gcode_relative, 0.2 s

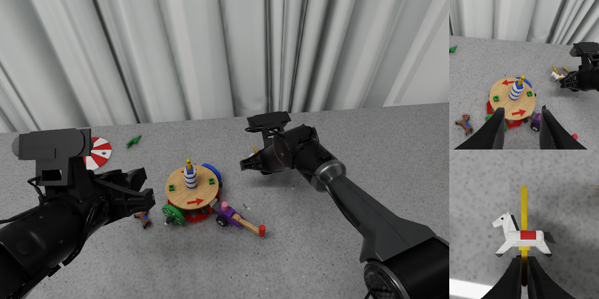R 463 -172 62, 46 11 -88, 17 -99 -3, 4. L 279 78 295, 80 -33 -51, -24 -94 24, 25. Camera 2 -30 654, 66 -7 -75, -10 -99 0

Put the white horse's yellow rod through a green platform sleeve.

T1 G91 G1 X-46.4 Y22.7 Z20.2 A5.6 B2.3 C9.8 S0.0
T2 G91 G1 X1.3 Y-4.5 Z0.4 A-6.5 B8.5 C0.2 S25.7
